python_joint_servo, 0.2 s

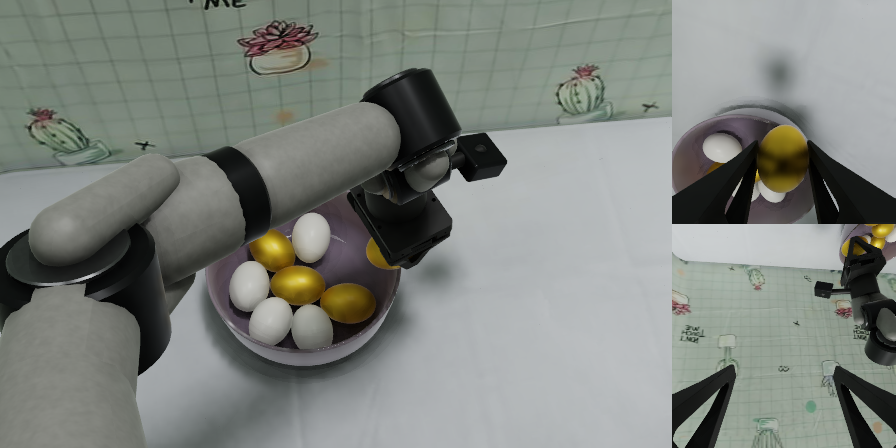R joints 50 71 127 -142 6 -67 -67, 279 -248 400, 80 3 -60, -1 100 3, 89. L joints -67 3 -75 -74 40 67 -28, 445 -69 115, 3 -11 -99, -96 -28 1, 43. Camera 23 81 848, 53 -10 -84, -19 -98 0
right.servo_j([0.881, 1.232, 2.218, -2.477, 0.106, -1.170, -1.168])
right.gripper.move(0.089)
left.servo_j([-1.163, 0.047, -1.307, -1.295, 0.701, 1.167, -0.490])
left.gripper.move(0.043)

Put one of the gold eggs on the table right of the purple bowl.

left.servo_j([-1.050, -0.083, -1.281, -1.286, 0.752, 1.257, -0.317])
left.gripper.move(0.000)
